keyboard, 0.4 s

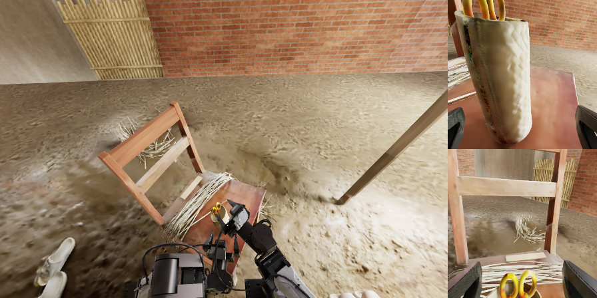R -16 654 288, -71 1 71, 70 -10 70, 70. L -17 799 237, 15 5 99, 98 -14 -14, 98. Camera 881, -2 74 68, 100 2 0

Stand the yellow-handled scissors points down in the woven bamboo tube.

R> f1 w1
